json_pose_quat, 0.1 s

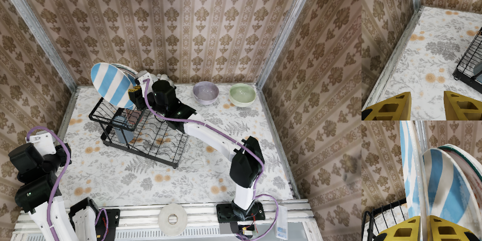R 388 123 357, 62 77 -15, 75 -64 -15, 5. L 197 385 270, 80 25 -55, 30 -95 0, 30. Camera -136 -34 924, 56 -3 -83, -4 -100 1
{"right": {"position": [0.388, 0.123, 0.357], "rotation": [0.327, -0.706, -0.273, -0.566], "gripper": 0.005}, "left": {"position": [0.197, 0.385, 0.270], "rotation": [0.070, -0.870, -0.134, -0.469], "gripper": 0.030}}

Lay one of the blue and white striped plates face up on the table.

{"right": {"position": [0.384, 0.115, 0.388], "rotation": [0.347, -0.676, -0.258, -0.596], "gripper": 0.000}}
